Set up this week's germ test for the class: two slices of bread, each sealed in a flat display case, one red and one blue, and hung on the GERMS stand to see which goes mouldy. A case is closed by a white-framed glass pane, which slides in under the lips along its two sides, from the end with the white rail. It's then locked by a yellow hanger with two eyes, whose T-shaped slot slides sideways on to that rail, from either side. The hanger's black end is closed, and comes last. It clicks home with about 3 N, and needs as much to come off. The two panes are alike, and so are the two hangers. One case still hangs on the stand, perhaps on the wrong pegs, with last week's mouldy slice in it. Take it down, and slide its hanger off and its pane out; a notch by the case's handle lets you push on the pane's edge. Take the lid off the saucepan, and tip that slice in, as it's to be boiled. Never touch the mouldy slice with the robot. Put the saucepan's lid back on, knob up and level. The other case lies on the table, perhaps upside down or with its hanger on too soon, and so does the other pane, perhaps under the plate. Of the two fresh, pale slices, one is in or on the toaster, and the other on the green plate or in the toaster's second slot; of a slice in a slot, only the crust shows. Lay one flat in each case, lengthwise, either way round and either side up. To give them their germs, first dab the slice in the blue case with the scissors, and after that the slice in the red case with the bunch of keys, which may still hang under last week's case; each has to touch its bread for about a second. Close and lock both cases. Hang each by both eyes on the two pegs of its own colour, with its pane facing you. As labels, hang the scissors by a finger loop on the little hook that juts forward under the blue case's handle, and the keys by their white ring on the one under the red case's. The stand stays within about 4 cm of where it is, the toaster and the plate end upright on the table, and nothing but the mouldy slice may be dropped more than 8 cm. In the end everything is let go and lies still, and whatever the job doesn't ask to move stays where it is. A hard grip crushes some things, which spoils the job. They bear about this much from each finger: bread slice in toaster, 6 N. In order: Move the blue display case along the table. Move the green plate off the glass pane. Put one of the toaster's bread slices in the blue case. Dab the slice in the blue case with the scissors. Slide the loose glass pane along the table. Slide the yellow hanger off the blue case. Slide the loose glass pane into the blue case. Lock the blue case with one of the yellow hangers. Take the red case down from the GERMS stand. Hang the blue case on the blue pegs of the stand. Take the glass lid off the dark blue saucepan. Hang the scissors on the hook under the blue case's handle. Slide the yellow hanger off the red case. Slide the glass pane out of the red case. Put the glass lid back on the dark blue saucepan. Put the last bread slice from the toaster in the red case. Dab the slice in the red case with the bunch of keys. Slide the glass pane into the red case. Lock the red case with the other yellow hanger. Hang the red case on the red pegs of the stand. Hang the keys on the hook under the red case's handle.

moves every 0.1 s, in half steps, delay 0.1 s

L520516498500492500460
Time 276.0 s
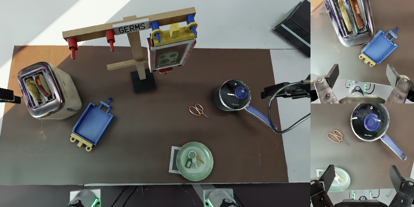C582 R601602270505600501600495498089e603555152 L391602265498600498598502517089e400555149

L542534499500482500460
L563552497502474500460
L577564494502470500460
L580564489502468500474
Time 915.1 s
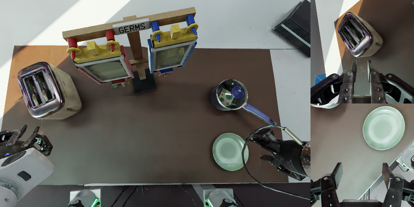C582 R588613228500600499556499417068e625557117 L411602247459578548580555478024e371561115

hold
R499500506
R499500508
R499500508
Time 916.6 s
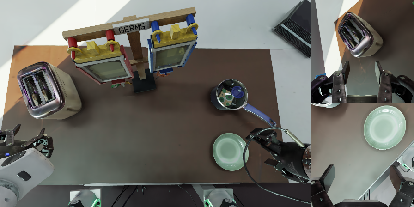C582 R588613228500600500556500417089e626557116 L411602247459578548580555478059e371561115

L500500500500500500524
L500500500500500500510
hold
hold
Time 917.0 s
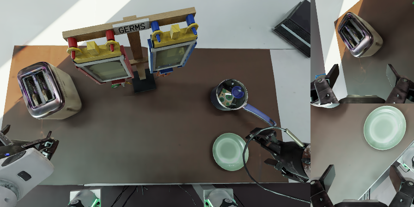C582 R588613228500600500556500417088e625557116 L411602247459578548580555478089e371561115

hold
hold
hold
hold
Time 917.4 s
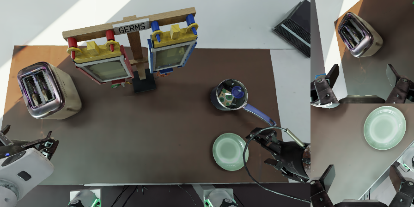C582 R588613229500600500556500417088e625557116 L411602247459578548580555478089e371561115

hold
hold
hold
hold
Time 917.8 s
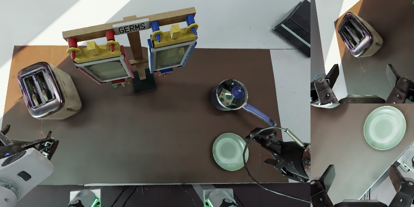C582 R588613229500600500556500417088e625557116 L411602247459578548580555478089e371561115

hold
hold
hold
hold
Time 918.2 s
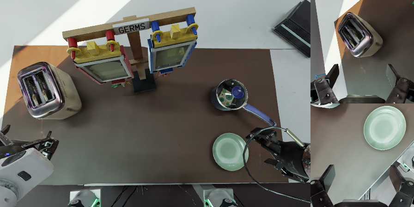C582 R588613229500600500556500417088e625557116 L411602247459578548580555478089e371561115

done
